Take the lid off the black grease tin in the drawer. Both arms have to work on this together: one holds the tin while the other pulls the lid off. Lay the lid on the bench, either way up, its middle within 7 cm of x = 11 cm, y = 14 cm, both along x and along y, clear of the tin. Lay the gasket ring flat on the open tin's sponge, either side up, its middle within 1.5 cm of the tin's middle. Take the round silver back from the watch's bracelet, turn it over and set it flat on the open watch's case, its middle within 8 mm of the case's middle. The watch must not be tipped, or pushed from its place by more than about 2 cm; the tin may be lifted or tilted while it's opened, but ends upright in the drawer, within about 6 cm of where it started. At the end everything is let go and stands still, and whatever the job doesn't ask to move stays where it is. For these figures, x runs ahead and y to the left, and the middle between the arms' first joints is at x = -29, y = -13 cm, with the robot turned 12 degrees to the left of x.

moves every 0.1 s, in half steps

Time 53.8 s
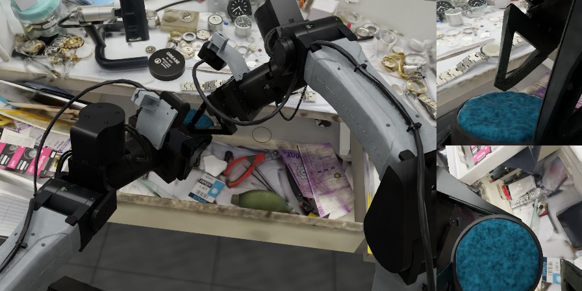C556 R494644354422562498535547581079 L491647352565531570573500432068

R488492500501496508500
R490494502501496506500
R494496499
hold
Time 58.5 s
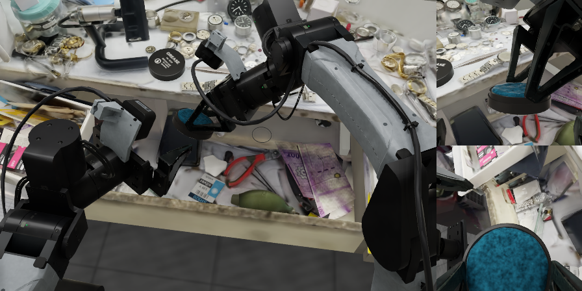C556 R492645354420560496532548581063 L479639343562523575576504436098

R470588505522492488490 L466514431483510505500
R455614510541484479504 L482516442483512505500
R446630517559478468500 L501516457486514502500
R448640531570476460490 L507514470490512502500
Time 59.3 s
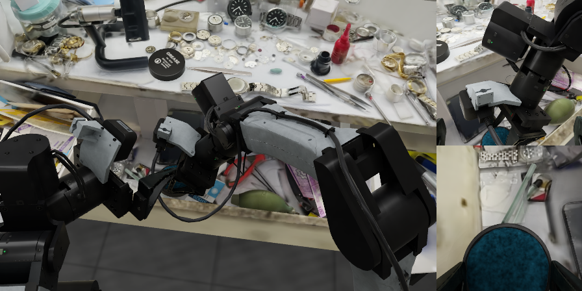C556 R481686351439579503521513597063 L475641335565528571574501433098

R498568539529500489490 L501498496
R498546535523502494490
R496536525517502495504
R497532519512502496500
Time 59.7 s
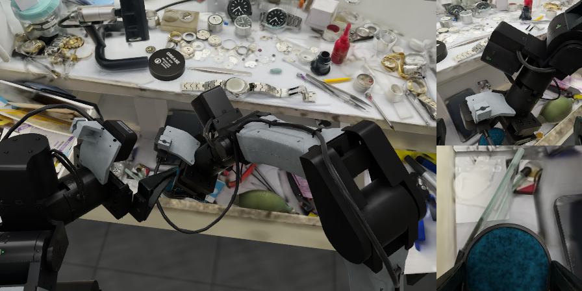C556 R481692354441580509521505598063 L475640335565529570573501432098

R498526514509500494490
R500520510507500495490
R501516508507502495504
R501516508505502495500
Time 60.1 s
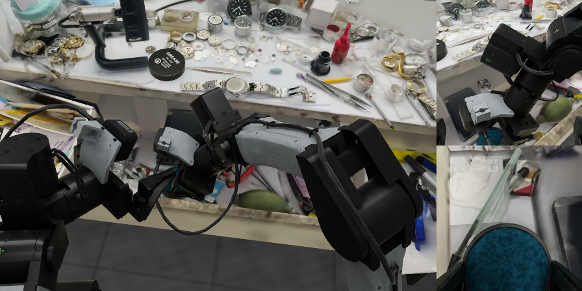C556 R480693355440580510521504598063 L475641335565529570573500432098

R503516506505502495517
R503514506505502493517
R503514504503502495512
R503512504
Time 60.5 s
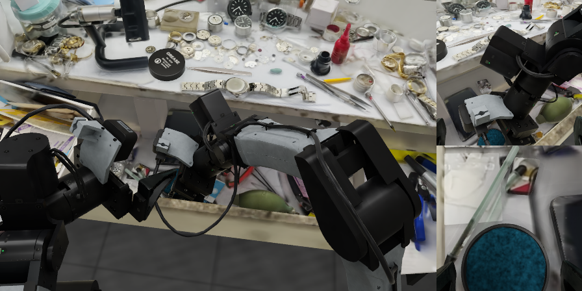C556 R480694355441580511521502598079 L475641335565529570573500432098

R502508502
hold
hold
hold
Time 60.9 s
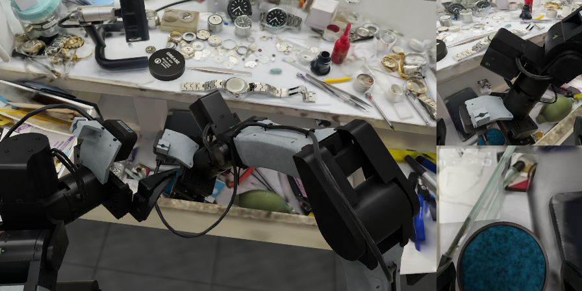C556 R481695356442581512522501598079 L475641335565530570573500432098

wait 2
R500484500
R500470500
R506442501500506500500
R512414502502514502500
R531396505505534503473
R544388507507552507473
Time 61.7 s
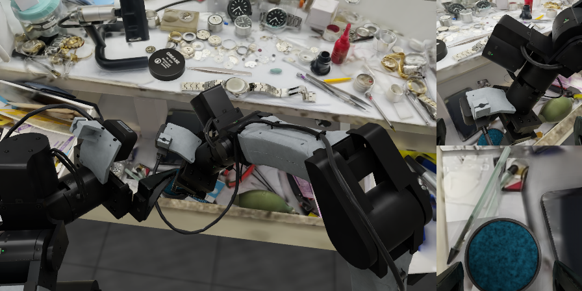C556 R482691355444582515526501597068 L475641335565530570573500432098

R560404506510570509464
R568428509508580509477
R567444515510586511472
R564446520514588512483
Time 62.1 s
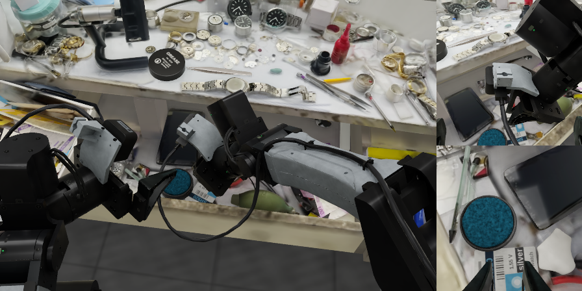C556 R493682353452581534556499583024 L475641335565529570573500432098

R562446522519588515483
R563444524523590514491
R565448526525592516500
R567452523525592516500
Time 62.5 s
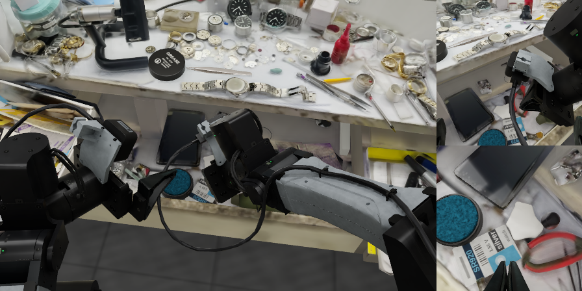C556 R503680352471578556586495551004 L475641335565529570573500432098

R573462522525592514500
R575468524527594514500
R571486535527584514500
R568504543524574512500
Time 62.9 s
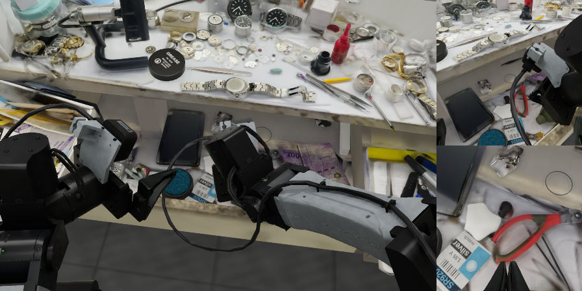C556 R512680354494572569599495514004 L475640335565529570573500432098

R554524556520552509500
R539538560515534506500
R530532560515522506500
R520520559515514508500
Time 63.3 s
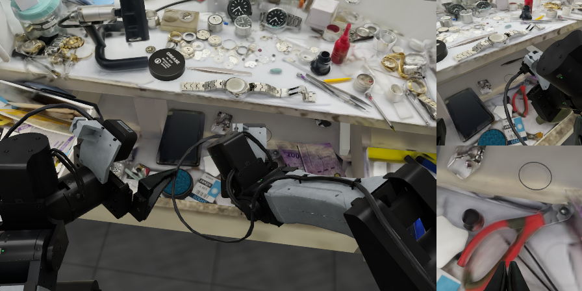C556 R517689359504571570600495500004 L475640335565529570573500432098

R511508555517510507500
R508504549517506505500
R504494536515504504500
R502486526513504504500
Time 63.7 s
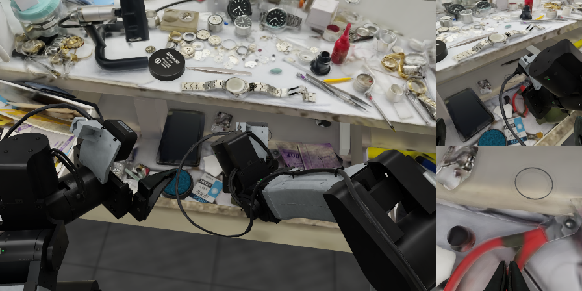C556 R518693364505569573600496497004 L475640335565529570573500432098

R503480520511504502500
R505484515509504503500
R508486513506504501500
R508486513506504501500
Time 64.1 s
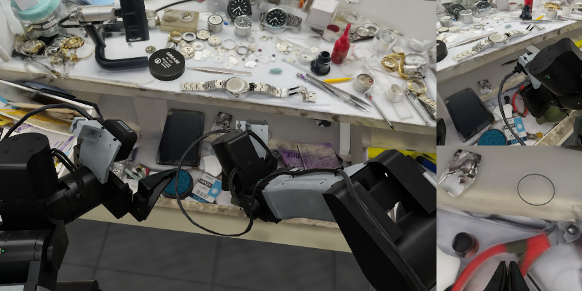C556 R517693365504567574600498497004 L475640335565529570573500432098

R508488511
R506490509
R503492506
R503492504
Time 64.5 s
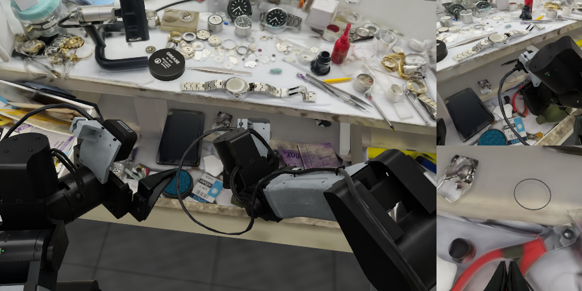C556 R518692366505566575600498496004 L475640335565529570573500432098

R500494502
R500494502
R500496502
R498496502
R498496502
R498496502
R498496502
R498496502
R498496502
R498496502
R498496502
R504502512
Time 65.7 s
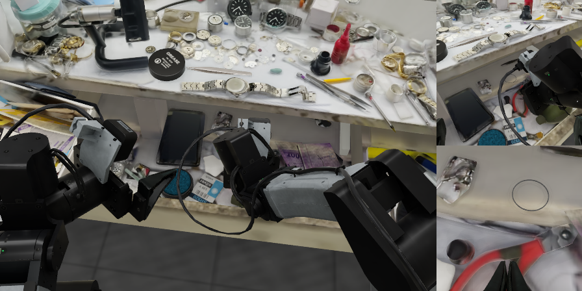C556 R519692366505566575600497495004 L475640335565529570573500432098

R508508521504498501500
R509512529506494497500
R503520530503488493500
R496524523500484488500
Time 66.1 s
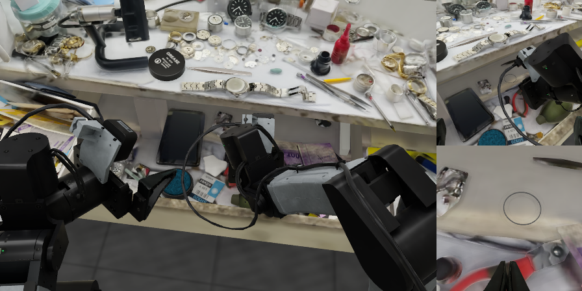C556 R521692370507564577600495496004 L475640335565529570573500432098

R494518523502482488500
R492506526504482487500
R492502528506482489500
R489500528506482489500
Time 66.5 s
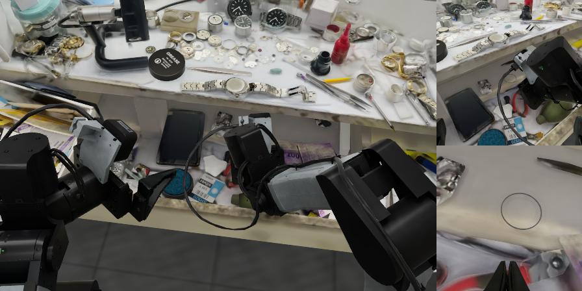C556 R523694372507563577599487502004 L475640335565529570573500432098

R487498531508482488500
R487498531508482487500
R490498534508482487500
R489498530506482487500
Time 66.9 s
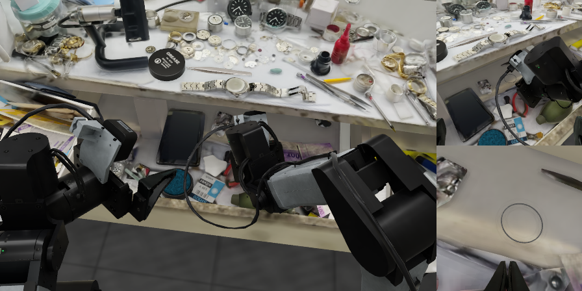C556 R523695375507561579597478508004 L475640335565529570573500432098

R488498526506482489500
R485498521505486493500
R484498515504490499500
R484498511502492502500
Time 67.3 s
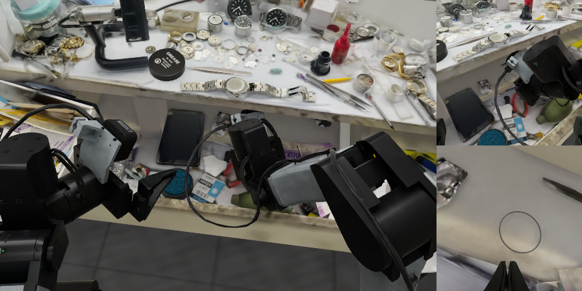C556 R523695377507560579596473512004 L475640335565529570573500432098

R484498511503494504500
R486498511503494504500
R485498509503496504500
R487498508503496504500
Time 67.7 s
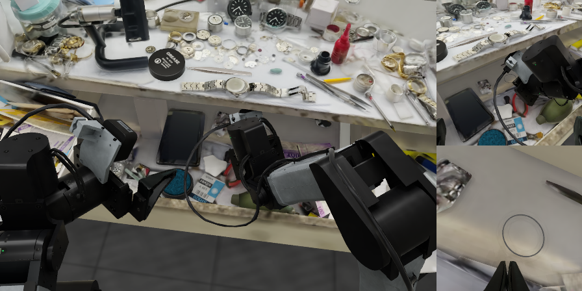C556 R523695378505560580595473514004 L475640335565529570573500432098

R491498506
R492498503
R496498501
hold
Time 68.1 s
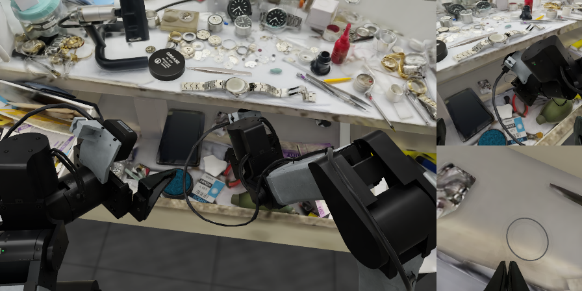C556 R522695378504560580595474515004 L475640335565529570573500432098

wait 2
R501500508502498498500
R502502514503496493500
R504504524505496493500
R511506529505496493500
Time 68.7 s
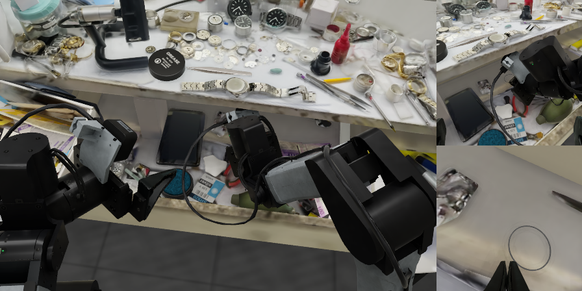C556 R521695380503558581595472516004 L475640335565529570573500432098

R512506520503498495500
R515506520502502500500
R514504520501504504500
R515502520501506506500
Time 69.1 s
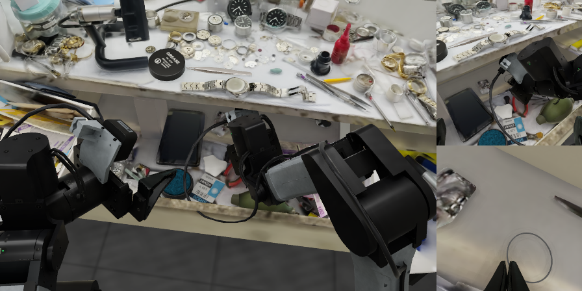C556 R521696383503558582594470518004 L475640335565529570573500432098

R515500520499508508500
R517500519500512512500
R518502521501514516500
R520504523499516518500
R520506523499518520500
R520508523500518522500
R520512523498520525500
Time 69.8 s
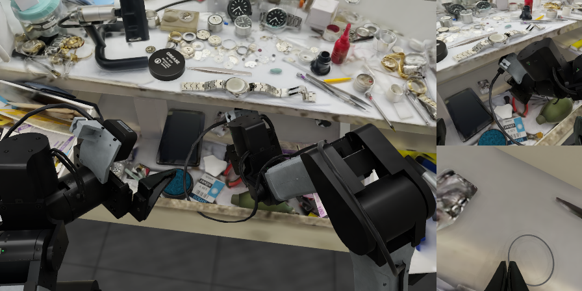C556 R521696383502557582594470519003 L475640335565529570573500432098

R522514523498522525500
R522512523498522525500
R524512522498522525500
R524512522498520525500
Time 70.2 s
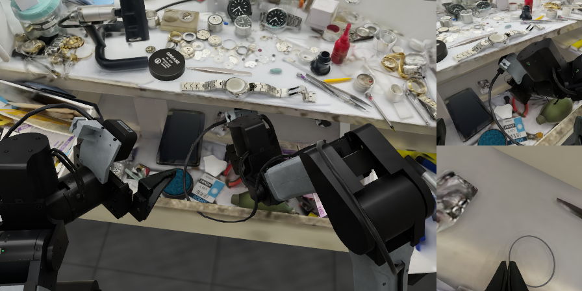C556 R521696383502557582594471518003 L475640335565529570573500432098

R524512522498520525500
R524512522498522523500
R524512522498522523500
R524512522496522523500
R524514520496520523500
R524512520496520523500
R524512520496520523500
R524512522496522523500
R524512522496522523500
R524512522496522523500
R521512519497518519500
R521510515497514517500
R516506513496510511500
R514504510497506507500
R513502506496502503500
R511500502496498499500
R510500500495494495500
R508500497497492492500
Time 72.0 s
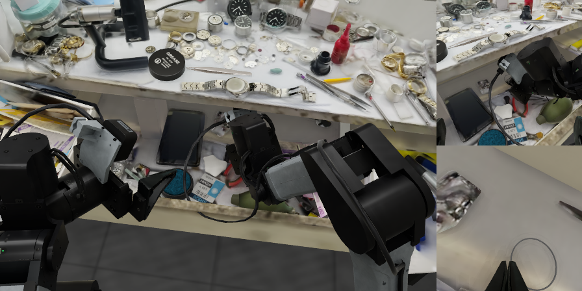C556 R520696383500557582593470521003 L475640335565529570573500432098

R509500494496492488500
R509500492496492488500
R509500490494492487500
R508500488494490487500
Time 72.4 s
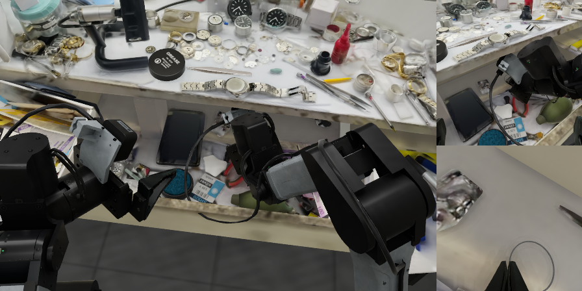C556 R520696384499557582590465525003 L475640335565529570573500432098

R510500488492492487500
R510500486492492487500
R510500486492494491500
R510500486493496493500
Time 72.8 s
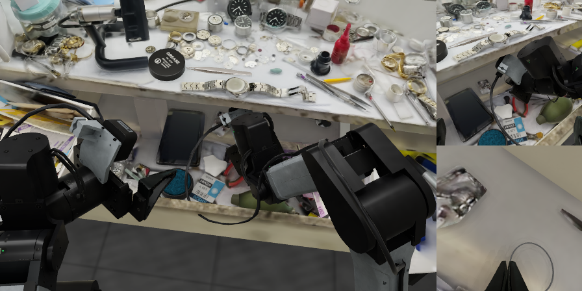C556 R520696384499557582588462528003 L475640335565529570573500432098

R510500486493498495500
R510500488493500495500
R512500488493500497500
R510500488493500497500
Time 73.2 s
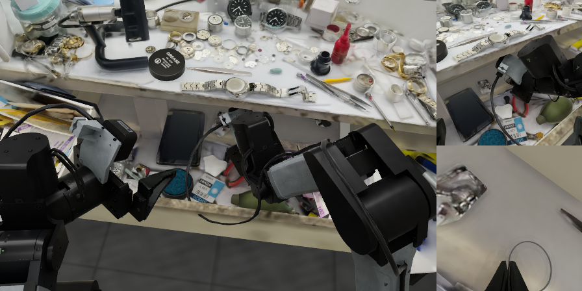C556 R521695384499558581587461529003 L475640335565529570573500432098

R509502490
R505506491
R503510491
R503510493
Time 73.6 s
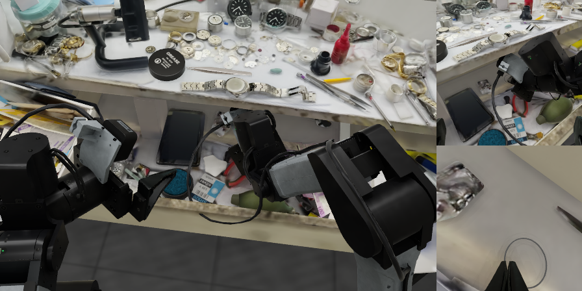C556 R521695383499559580587461530003 L475640335565529570573500432098

R501506496
R501506496
R502504498
hold
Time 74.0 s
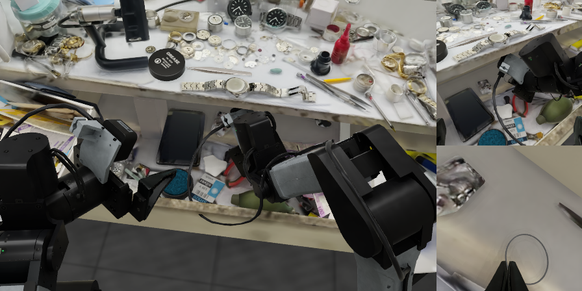C556 R522696382499560580587461530003 L475640335565529570573500432098

hold
hold
R503500508502500500496
R506502513502498498500
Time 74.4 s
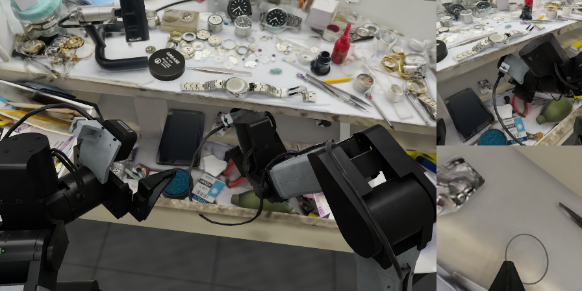C556 R522696382499560580587461530000 L475640335565529570573500432098

R509502515
R507502517
R503502520502502502500
R499502518
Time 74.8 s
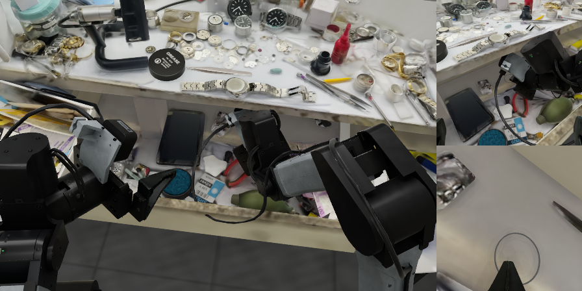C556 R524696383500560580586460530000 L475640335565529570573500432098

R497502521503504504500
R497506521503506504500
R497510519503508506500
R499518516501510506500
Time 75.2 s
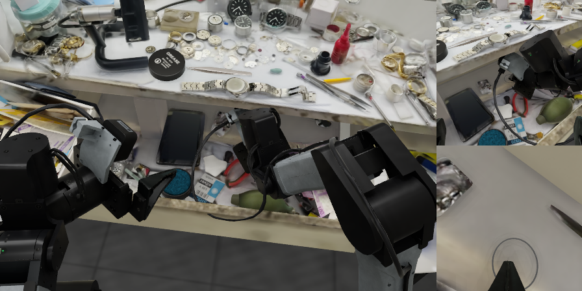C556 R524696384500560580587461529000 L475640335565529570573500432098

R500516514501508504500
R500512514503508504500
R500508514502506502500
R500508514502506502500
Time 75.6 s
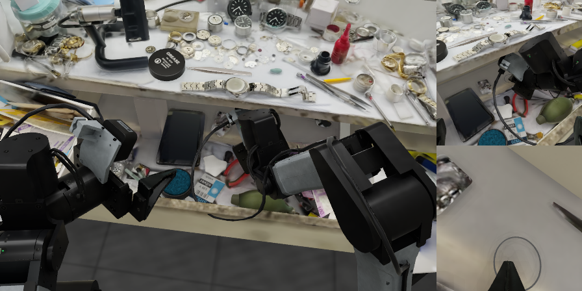C556 R524696384500560580588462529000 L475640335565529570573500432098

R500508514502506502500
R500508514502506502500
R500506510
R503506504
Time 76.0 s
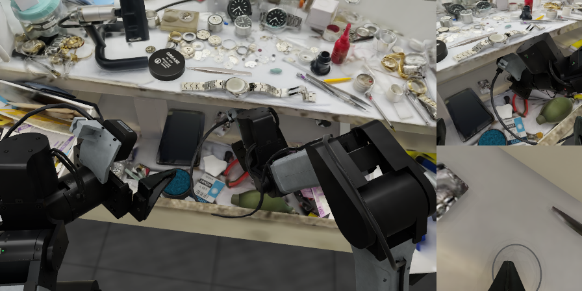C556 R524697386501559581589462527000 L475640335565529570573500432098

R502506500
R502506498
R500506498
R500506498
R500506498
R499506496
R499506496
R501506496
R501506496
R499498496500498498500
R500492498500496498500
R494492499502494500500
R488492502502494502500
R487492504503494504500
R485492505503496506500
R483492507503498508500
R481492507504500510500
